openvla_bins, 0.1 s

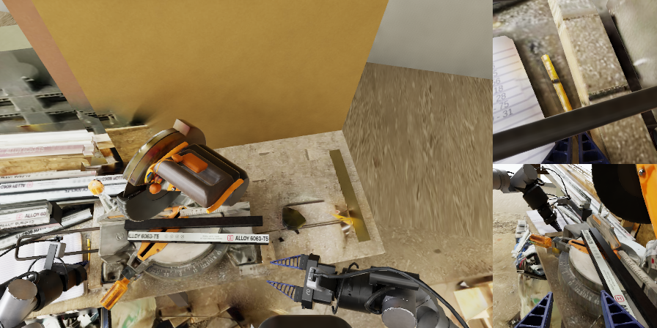R 62 260 909, -95 -11 28, 21 -91 36, 43. L -500 308 1190, 24 -19 95, 97 4 -24, 8. Camera 1196, -1 -50 -87

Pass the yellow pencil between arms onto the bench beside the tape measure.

128 128 128 128 128 128 103 128 131 124 128 128 128 8
